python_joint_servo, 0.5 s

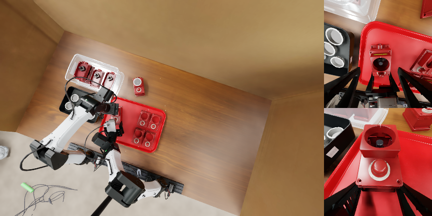R joints 68 121 67 1 34 35, 258 162 24, 69 26 -68, 36 -93 0, 67. L joints -8 105 84 -69 -1 -26, 334 195 111, 0 0 -100, 29 -96 0, 82. Camera 365 -132 944, 10 4 -99, 34 -94 0
right.servo_j([1.191, 2.111, 1.175, 0.010, 0.593, 0.615])
right.gripper.move(0.067)
left.servo_j([-0.143, 1.832, 1.459, -1.196, -0.013, -0.454])
left.gripper.move(0.082)

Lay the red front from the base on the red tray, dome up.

right.gripper.move(0.026)
left.servo_j([-0.168, 1.845, 1.361, -1.087, -0.011, -0.550])
